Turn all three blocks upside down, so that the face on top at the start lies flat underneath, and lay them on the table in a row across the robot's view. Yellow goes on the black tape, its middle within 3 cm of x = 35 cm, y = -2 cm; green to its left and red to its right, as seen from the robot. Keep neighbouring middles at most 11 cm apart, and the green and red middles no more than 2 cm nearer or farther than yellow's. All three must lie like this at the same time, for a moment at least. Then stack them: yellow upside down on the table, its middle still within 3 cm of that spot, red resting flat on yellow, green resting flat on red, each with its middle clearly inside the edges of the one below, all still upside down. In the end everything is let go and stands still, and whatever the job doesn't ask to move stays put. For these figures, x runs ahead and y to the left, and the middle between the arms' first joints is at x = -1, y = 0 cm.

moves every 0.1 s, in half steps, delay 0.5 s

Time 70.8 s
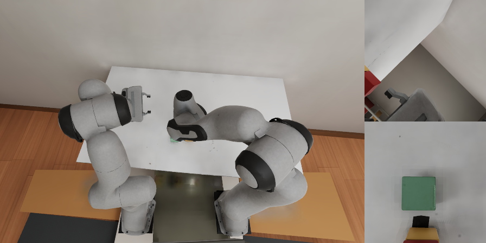C560 R498734373497600501499499600077e560619294 L458722403600499499500429571077e433633330

R476520507499504494500
R484522507501502494500
R490522508
R494524507
R494524507
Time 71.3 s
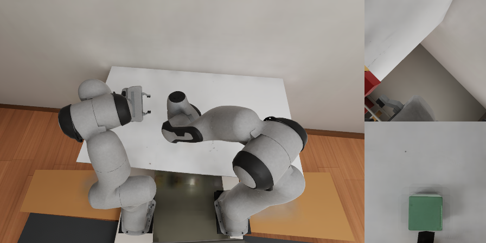C560 R493735371498600499499501600077e558619296 L458722403600499499500429571077e433633330

R495518505
R495512505
R497508505
R497504505
R497504505
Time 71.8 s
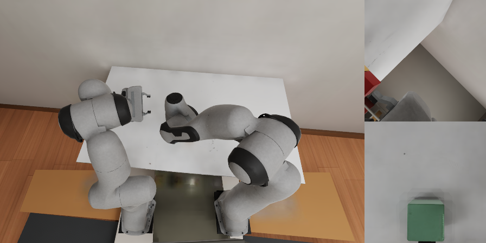C560 R492739372499600499499501600077e555620298 L458722403600499499500429571077e433633330

R497504505
R497504505
R497504505
R497504505
R495504503
R495502503
R495502503
R497500503
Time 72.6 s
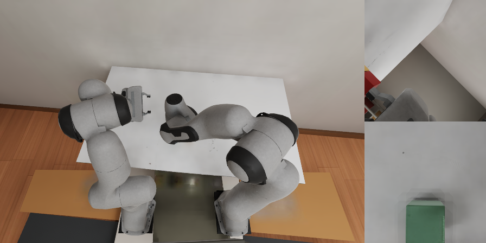C560 R492740372499600499499501600077e555621299 L458722403600499499500429571077e433633330

hold
hold
hold
R500530500
R502560499
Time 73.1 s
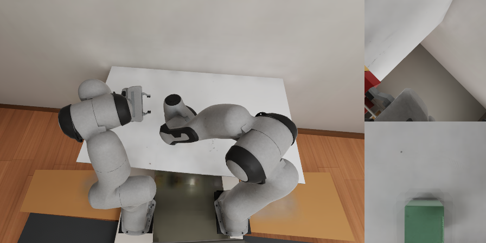C560 R491740372501600500500500600077e553621301 L458722403600499499500429571077e433633330

R503566497
R505584497
R507592497
R507572497
R507564497
R507554497
R506538499
R504528501
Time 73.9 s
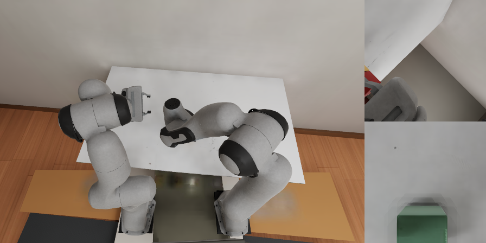C560 R490751372501600500500500600077e549624306 L458722403600499499500429571077e433633330

R504514501500502500460
R503504503500502500460
R503498503502502500460
R503496503502502500460
R503496503502502500460
